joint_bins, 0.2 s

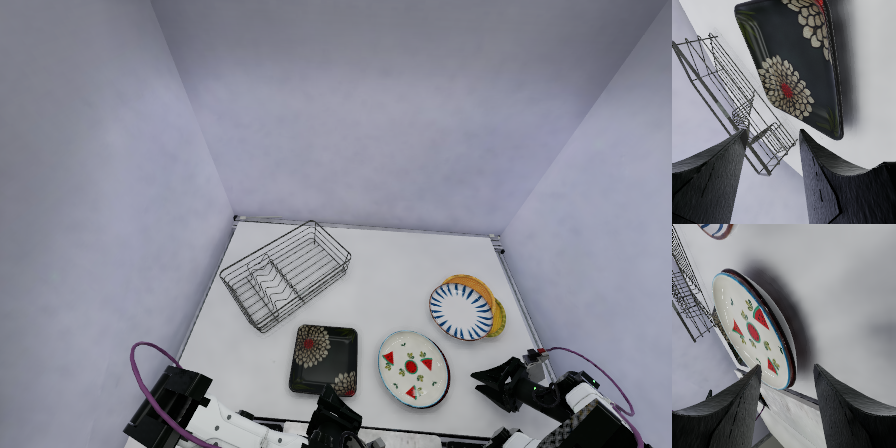R joints -52 75 28 -50 -52 -9, 167 -309 74, 56 55 -62, -45 -43 -79, 42. L joints -104 78 46 -53 -49 10, 87 95 130, 72 -22 -65, -60 27 -75, 41. Camera -55 75 896, 68 4 -73, 7 -100 1

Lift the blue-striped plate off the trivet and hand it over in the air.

129 121 129 149 131 167 115 133 108 131 133 141 172 117
